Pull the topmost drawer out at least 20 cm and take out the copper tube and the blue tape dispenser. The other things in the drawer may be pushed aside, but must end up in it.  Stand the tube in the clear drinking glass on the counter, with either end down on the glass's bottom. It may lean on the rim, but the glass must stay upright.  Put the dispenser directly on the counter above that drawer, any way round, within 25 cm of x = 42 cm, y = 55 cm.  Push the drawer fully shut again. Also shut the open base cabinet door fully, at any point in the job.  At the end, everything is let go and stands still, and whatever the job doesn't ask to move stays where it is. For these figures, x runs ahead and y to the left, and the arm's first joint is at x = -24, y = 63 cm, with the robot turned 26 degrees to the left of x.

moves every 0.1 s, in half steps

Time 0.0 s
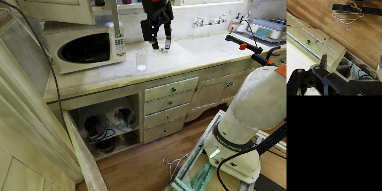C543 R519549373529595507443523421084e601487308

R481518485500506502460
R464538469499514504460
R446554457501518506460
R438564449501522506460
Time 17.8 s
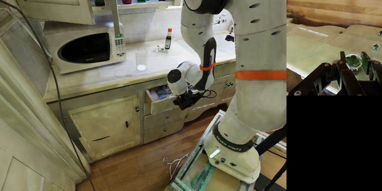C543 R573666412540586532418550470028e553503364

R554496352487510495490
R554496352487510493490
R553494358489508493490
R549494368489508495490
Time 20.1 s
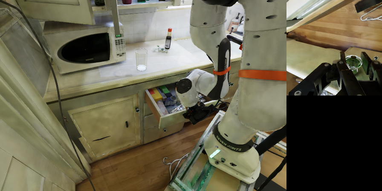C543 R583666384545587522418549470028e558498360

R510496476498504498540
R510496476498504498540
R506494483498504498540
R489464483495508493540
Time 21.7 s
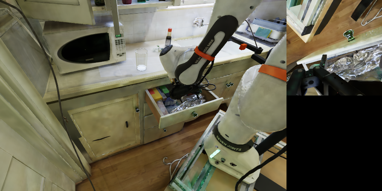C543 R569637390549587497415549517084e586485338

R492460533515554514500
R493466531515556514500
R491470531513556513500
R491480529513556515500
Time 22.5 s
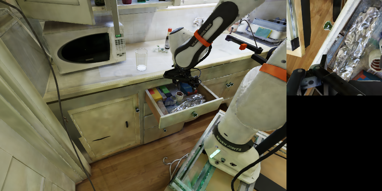C543 R565632403530595491429528565084e591485337

R487528530510554521500
R489540530508554520500
R490546533508554518500
R490550533508554518500
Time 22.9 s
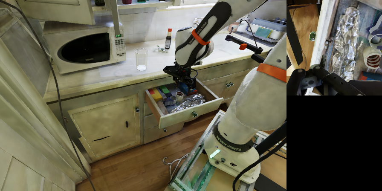C543 R562636408515598490446516582084e588486341

R492552533508554518500
R492554533508554518500
R494554534508552518500
R496554534508548518500
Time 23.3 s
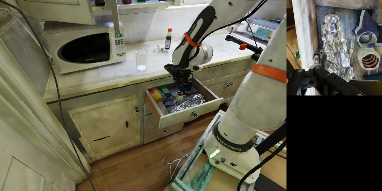C543 R560642414500600494470506595084e581487346

R496554534508548518500
R497540522506532512500
R497538522504528509500
R496534519504526511500
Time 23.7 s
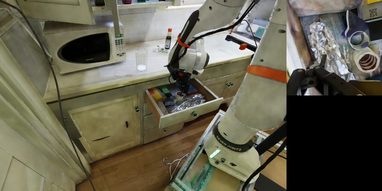C543 R559648418491600499489501599084e573490352

R493532521503526513500
R496526516502518509500
R499524514503516507500
R495520511503514507500
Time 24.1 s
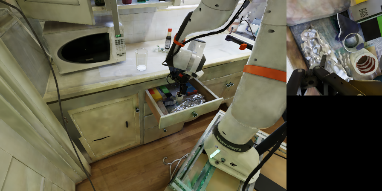C543 R558651421486599502501498600084e570492356

R494520509503514507500
R495520511503514507500
R495520511503516507500
R495520511503514507500
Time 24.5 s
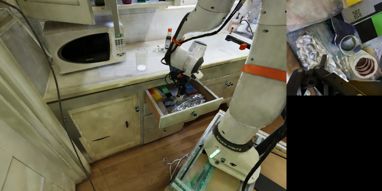C543 R557653423483598505509497600084e568494358

R499516506501508504500
R500512502
R500508500
R498506500
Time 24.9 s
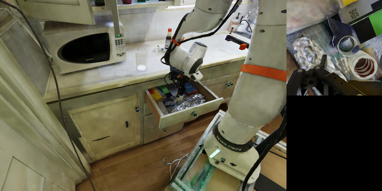C543 R557654424482598506512496599084e567495360

R497504497
R498504498
R500504498
hold
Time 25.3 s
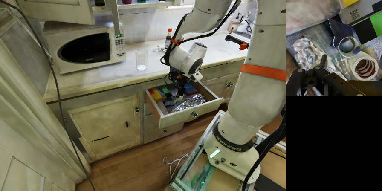C543 R557654423482598506511496599084e567495360

hold
hold
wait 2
R494520501
R489542504502500500500
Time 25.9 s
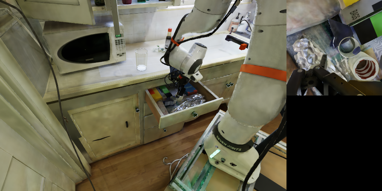C543 R557655423481598506512496599084e566496361

R488556508
R492564508502500498500
R495560511
R499542512
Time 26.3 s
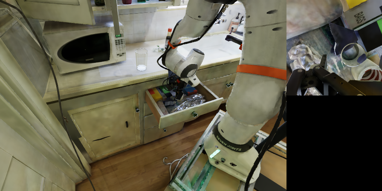C543 R555663423480598507512496599084e562501367

R499532512
R499524512
R497520512504500499500
R498520510
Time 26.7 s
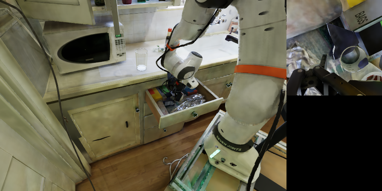C543 R554667424480598507512495599084e560504371

R498520508
R500520508
R500518508
R502514509
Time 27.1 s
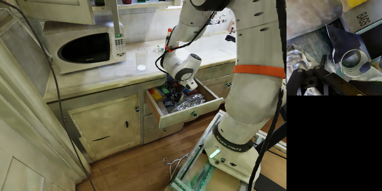C543 R553670424480598508512495599084e559506373

R503508507
R503504505
R503500505
R503498505
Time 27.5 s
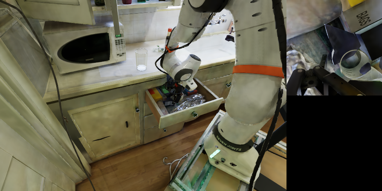C543 R553671425480598508512495599084e559507374

R503498505
R502498502
hold
hold
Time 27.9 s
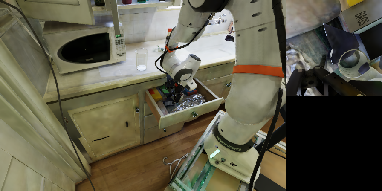C543 R554670425481598508512494599084e559507374

hold
hold
R505498495500500502460
R509498490500500502460
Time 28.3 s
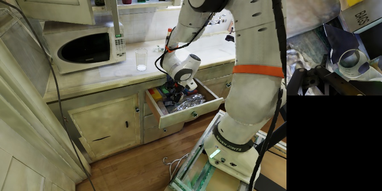C543 R554670425481598508512494599076e559507374

R509498490500500502460
R504498491500500502460
R500498490500500502460
R498498491500500502460
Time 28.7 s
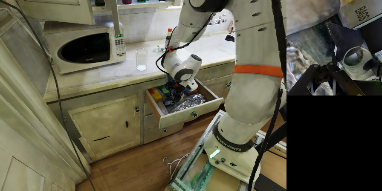C543 R555670425481598509512493599053e560507374

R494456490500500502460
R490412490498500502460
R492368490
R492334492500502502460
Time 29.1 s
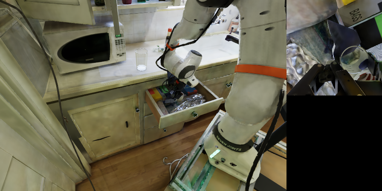C543 R556663427483598508510494599045e563502369

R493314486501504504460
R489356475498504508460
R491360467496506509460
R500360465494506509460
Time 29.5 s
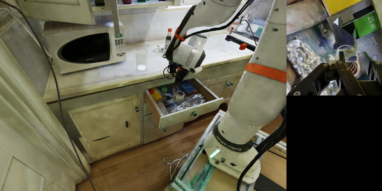C543 R555641430483598511509491599027e575490352

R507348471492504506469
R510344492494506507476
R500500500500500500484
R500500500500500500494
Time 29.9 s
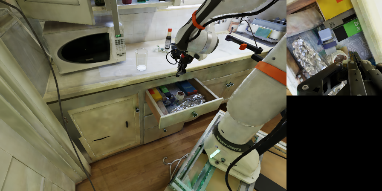C543 R555624432480597512510490599000e588485338

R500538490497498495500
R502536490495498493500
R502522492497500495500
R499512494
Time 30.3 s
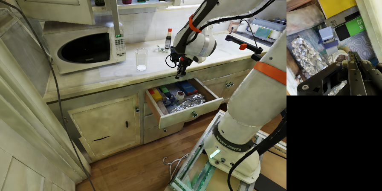C543 R556628432482598511509490599000e586486341

R499506496
R497506493
R499506494
R501506494
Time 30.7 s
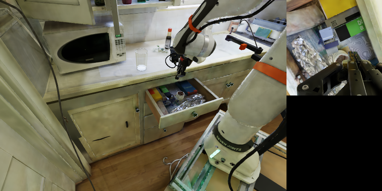C543 R555628431482598511509490599000e586486341

R503504497
hold
hold
hold
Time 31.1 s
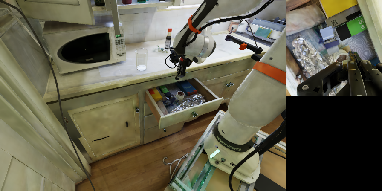C543 R556629431482598511509491599000e586486342

hold
hold
R505524489494486507540
R511550480491472512540
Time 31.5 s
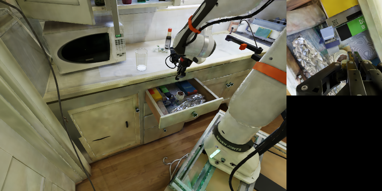C543 R556630430481598509507492599007e585486343

R518572473488460518540
R522584476487454520540
R516588485488454518540
R508590492490456518538
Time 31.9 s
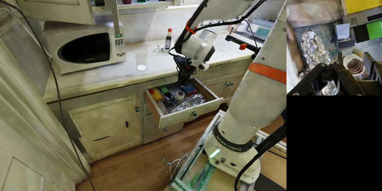C543 R559641424472596498488499599041e579489351

R496592501493466515529
R484592507495476511520
R479572510498484508512
R473566510499490506500
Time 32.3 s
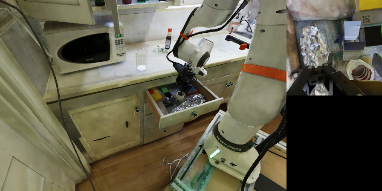C543 R559652423469595492478501597065e570495361

R471556510501494506500
R473550512501496506500
R477542511503496507500
R481536512503498507500
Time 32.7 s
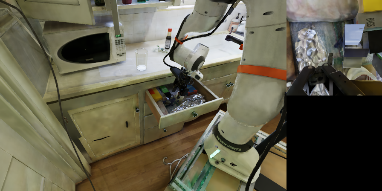C543 R556659423469595490476502597065e566499367

R483532511503498505500
R485528511503498505500
R485526511503498505500
R485524511505498505500
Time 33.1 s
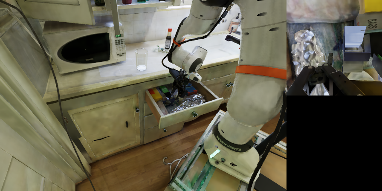C543 R554662423469594490476503597065e564502369

R488524509505498505500
R490522510505498505500
R491516510
R493512511
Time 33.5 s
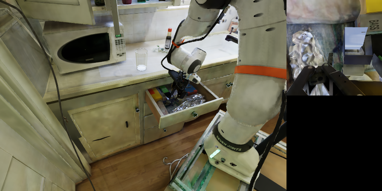C543 R554664423468594489476503597065e562503371

R493508511
R494506509
R494504509
R494504509
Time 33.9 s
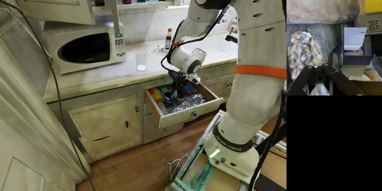C543 R553664423468594490476502597065e562504371

R496504507
R499504506
R499502504
hold
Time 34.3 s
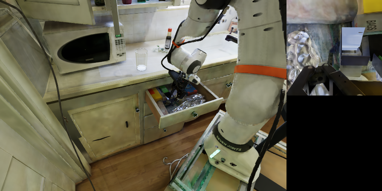C543 R553665424466594491475500597065e563504372

hold
hold
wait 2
R500500500500502498460
R500500500500502498460
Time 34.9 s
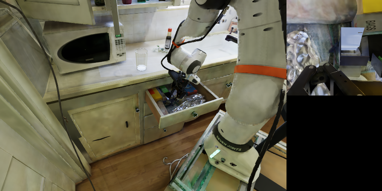C543 R553665425467594492475500597058e563504372

R500500500498502498460
R498500498498502500460
R498502491498502500460
R498502491498502500460
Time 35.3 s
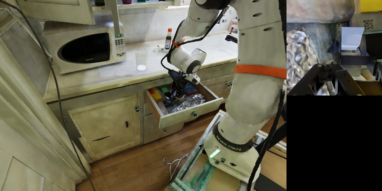C543 R553665425467594492475499597044e563504372

R498470491498502500460
R498440491
R500406492
R499378494500500498490
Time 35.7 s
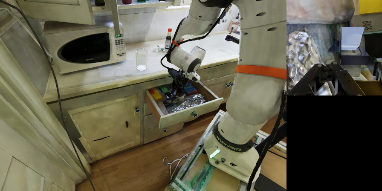C543 R553661425469595491476501597044e565501368

R501350496504498491490
R504332493508496483490
R502330490511494478490
R499364487512498484490
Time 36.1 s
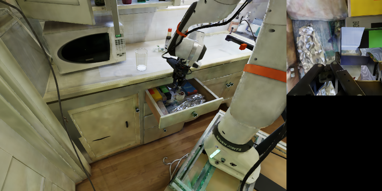C543 R554641428481598493472502596044e574491354

R501368486512498482490
R507408485509500488490
R514394491509498479490
R517376498511496472490
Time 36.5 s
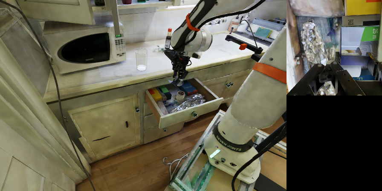C543 R554626428491600498470499596044e586486342

R521372523512494464490
R523372551516494458490
R530406575515494460490
R533440590513496460490
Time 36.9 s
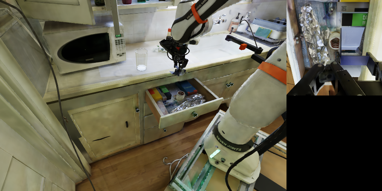C543 R554610434509599507466497594044e590485335

R535474598510496463490
R533496604509496463490
R533506608508496465490
R532508612508498465490
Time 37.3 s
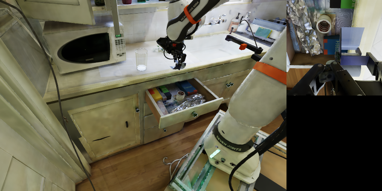C543 R557609446522597513462496593044e583486342

R530506612508498465490
R529502613508498465490
R529500613508498465490
R529500615508498465490
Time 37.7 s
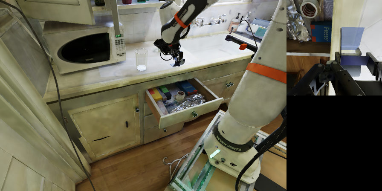C543 R559611460535592518460498592044e575490352

R528500609508498467490
R529500599507498471490
R527500586505498477490
R526494564504500482490
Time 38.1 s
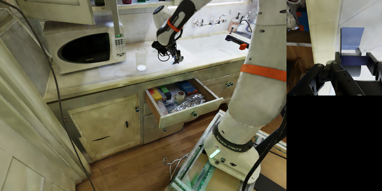C543 R559613471544587521458499591044e568495361

R526492555503502486490
R528490548503502488490
R527490545502502490490
R527490541502502490490
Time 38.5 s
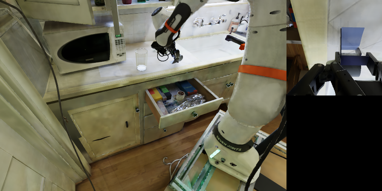C543 R560614476546586522458499591044e565498364

R526492539502500490490
R526492537500500490490
R524492536500500492490
R527490535500500492490
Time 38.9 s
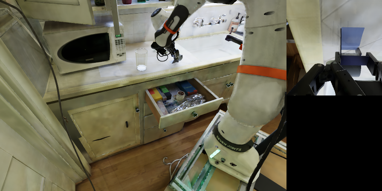C543 R560615479547585523458499591044e564500366

R526488529500500492490
R524486522499500494490
R523486518499500494490
R521484515499500494490
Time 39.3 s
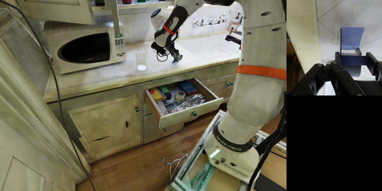C543 R560616481547585523458499591044e563500367

R523484516499500494490
R523484516499500494490
R520486513
R514490509
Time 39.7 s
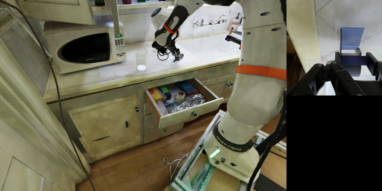C543 R562614482549584523459499591044e564501368

R507494504
hold
hold
hold
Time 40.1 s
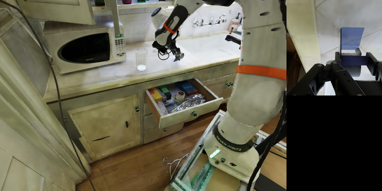C543 R563614483550584523458500591044e564501368

hold
R500508498
R500516498
R500520498
R498524500
R498524502
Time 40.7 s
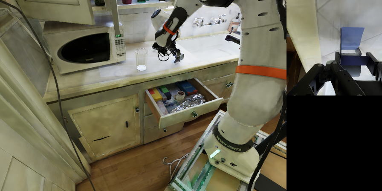C543 R564616482551583521458502591044e563502369

R497524503
R495520505
R495514505
R494508507505500505490
